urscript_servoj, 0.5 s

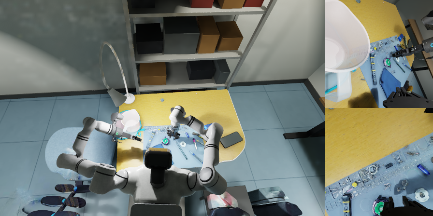R joints 71 94 -117 -78 -110 -102 262, 335 -92 47, 0 0 -100, -34 -94 0, 28. L joints -20 -77 86 97 72 90 -187, 270 123 140, 0 -76 -65, -36 -60 71, 4. Camera -152 -3 1195, 53 -1 -85, 3 -100 3
servoj([1.2323, 1.6462, -2.0353, -1.3679, -1.9120, -1.7889, 4.5752]) # right
rq_move(142) # right
servoj([-0.3539, -1.3422, 1.5072, 1.6997, 1.2629, 1.5759, -3.2685]) # left
rq_move(239) # left

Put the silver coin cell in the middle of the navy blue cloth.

servoj([1.1709, 1.5817, -2.0208, -1.3838, -1.9004, -1.7876, 4.5089]) # right
rq_move(144) # right
rq_move(243) # left
